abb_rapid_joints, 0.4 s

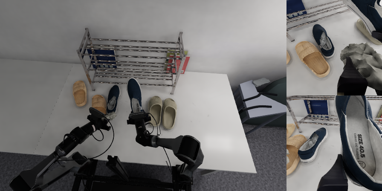R joints 66 98 -49 81 -49 -51, 303 3 162, 89 22 -39, 24 -97 0, 69. L joints -32 47 -33 12 29 -14, 232 178 213, 71 -33 -61, -43 -90 -1, 28. Camera -134 -47 1042, 54 2 -84, 6 -100 2
T_ROB_R: MoveAbsJ [66.0,98.0,-49.3,81.5,-48.6,-51.0], vmax, fine, tool0;
T_ROB_R: g_MoveTo 68.8;
T_ROB_L: MoveAbsJ [-31.7,46.6,-33.2,12.1,29.2,-14.4], vmax, fine, tool0;
T_ROB_L: g_MoveTo 28.4;

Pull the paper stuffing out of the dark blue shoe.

T_ROB_R: MoveAbsJ [66.9,100.6,-44.5,81.0,-43.4,-46.8], vmax, fine, tool0;
T_ROB_R: g_MoveTo 28.1;
T_ROB_L: g_MoveTo 23.4;
